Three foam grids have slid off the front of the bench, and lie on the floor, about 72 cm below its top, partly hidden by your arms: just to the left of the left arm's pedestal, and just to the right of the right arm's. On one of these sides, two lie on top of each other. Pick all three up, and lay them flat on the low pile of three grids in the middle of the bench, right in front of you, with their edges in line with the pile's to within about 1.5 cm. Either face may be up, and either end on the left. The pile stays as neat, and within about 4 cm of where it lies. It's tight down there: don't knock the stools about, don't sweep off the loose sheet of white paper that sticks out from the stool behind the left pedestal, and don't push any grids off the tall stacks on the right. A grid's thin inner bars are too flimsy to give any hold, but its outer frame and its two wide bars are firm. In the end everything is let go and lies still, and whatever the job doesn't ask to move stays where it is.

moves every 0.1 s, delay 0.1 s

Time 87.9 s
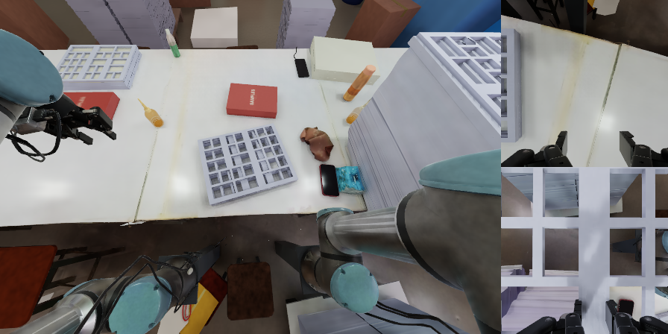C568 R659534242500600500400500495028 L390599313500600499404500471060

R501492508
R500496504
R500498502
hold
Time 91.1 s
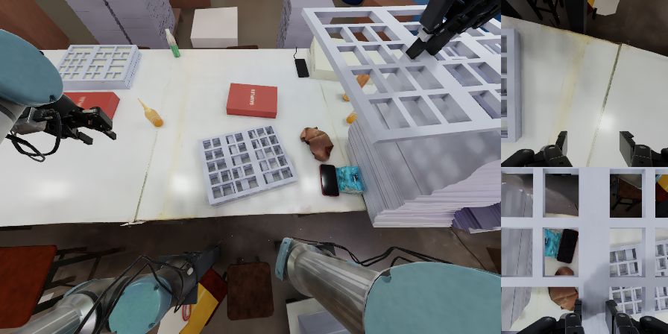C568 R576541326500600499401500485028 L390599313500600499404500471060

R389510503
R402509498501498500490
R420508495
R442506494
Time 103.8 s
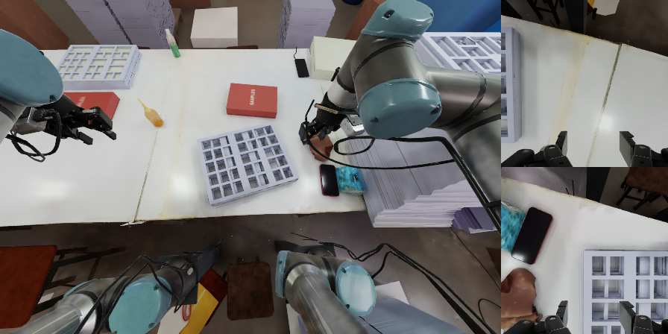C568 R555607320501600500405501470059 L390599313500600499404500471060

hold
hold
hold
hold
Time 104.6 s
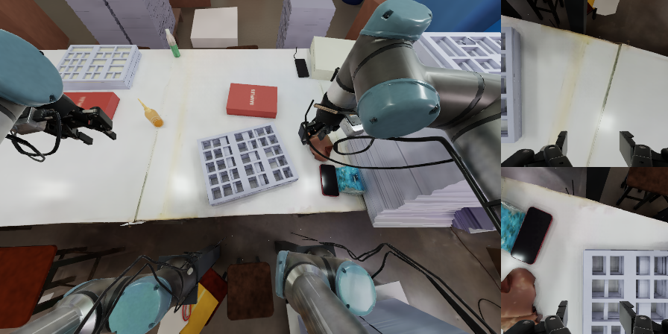C568 R555607320501600500405501470059 L390599313500600499404500471060

done
